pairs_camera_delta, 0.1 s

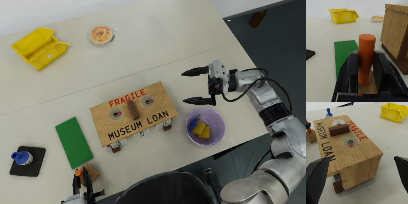R 96 -42 575, -97 8 22, 2 -91 42, 82. L -209 203 577, -26 -88 40, 97 -23 12, 15. Camera 688, 0 -42 -91

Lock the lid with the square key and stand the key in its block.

R: position x=+0 y=+0 z=+0 rotation rx=+0.0 ry=+0.1 rz=-0.1 grip=+1 | L: position x=+0 y=-4 z=-10 rotation rx=-0.2 ry=+0.1 rz=-0.2 grip=-15
